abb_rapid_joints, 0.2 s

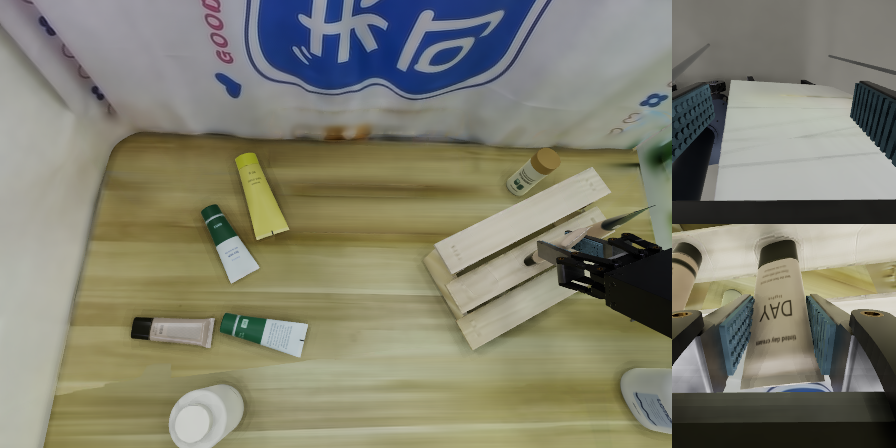R joints -12 10 -109 72 47 -158, 538 -373 159, 55 14 -83, -23 97 0, 35. L joints -55 1 -106 77 -128 69, 296 500 473, 27 2 -96, 96 0 27, 84. Camera 427 -28 665, 32 -8 -94, -11 -99 5
T_ROB_R: MoveAbsJ [-11.6,10.4,-108.9,72.3,47.3,-157.9], vmax, fine, tool0;
T_ROB_R: g_MoveTo 34.9;
T_ROB_L: MoveAbsJ [-55.3,1.4,-106.1,77.5,-127.8,68.8], vmax, fine, tool0;
T_ROB_L: g_MoveTo 84.4;

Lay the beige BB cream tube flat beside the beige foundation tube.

T_ROB_R: MoveAbsJ [-10.6,9.5,-109.9,73.2,47.4,-156.2], vmax, fine, tool0;
T_ROB_R: g_MoveTo 31.0;
